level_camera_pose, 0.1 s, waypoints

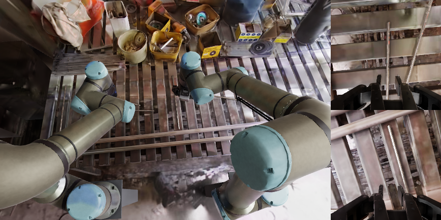R 99 907 452, 0 100 -1, -98 1 20, 31. L -259 911 411, -1 100 0, 3 0 100, 30. Camera 976, 0 92 39, 100 0 0
R525727363500600499402501520031 L435728353499600500503500600030

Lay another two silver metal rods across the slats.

R532727369500600499408501539031 L435728353499600500503500600031
